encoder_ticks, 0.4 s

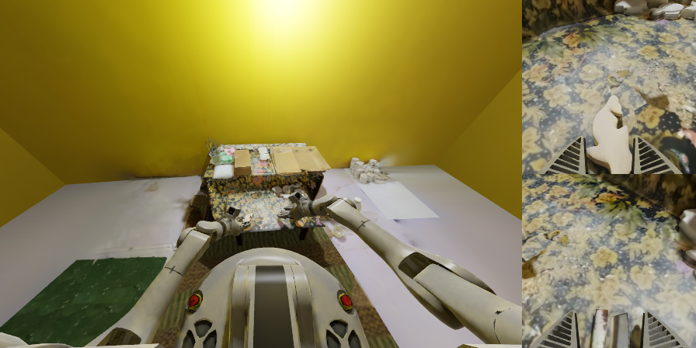R joints -34 -31 -32 -84 13 -37 30, 579 -100 25, 45 48 -75, 73 -69 0, 61. L joints 59 18 12 -103 -2 43 -19, 524 119 21, 62 -35 -70, -49 -87 0, 45. Base. Camera 42 24 756, 78 0 -63, 0 -100 -1
1656,1690,1689,1092,2192,1623,2387,61,2725,2252,2190,874,2024,2532,1834,45,0,0,2048

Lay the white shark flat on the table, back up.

1607,1674,1800,1049,2297,1579,2420,70,2728,2227,2107,850,1938,2587,1783,33,0,0,2048
